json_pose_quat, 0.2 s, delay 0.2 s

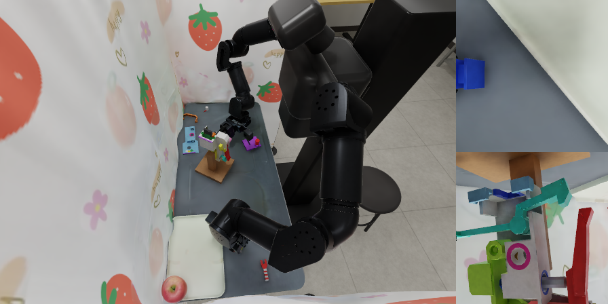R 332 -72 102, 78 63 -6, 12 -5 99, 14. L 258 411 16, -13 12 -98, -66 -75 -1, 17. Camera 323 575 956, -5 -56 -83, -100 10 0
{"right": {"position": [0.332, -0.072, 0.102], "rotation": [0.257, 0.353, 0.638, 0.635], "gripper": 0.014}, "left": {"position": [0.258, 0.411, 0.016], "rotation": [0.035, -0.931, 0.354, 0.083], "gripper": 0.017}}

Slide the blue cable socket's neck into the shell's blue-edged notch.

{"right": {"position": [0.333, -0.072, 0.102], "rotation": [0.249, 0.347, 0.657, 0.621]}, "left": {"position": [0.256, 0.406, 0.029], "rotation": [0.032, -0.931, 0.354, 0.078], "gripper": 0.000}}
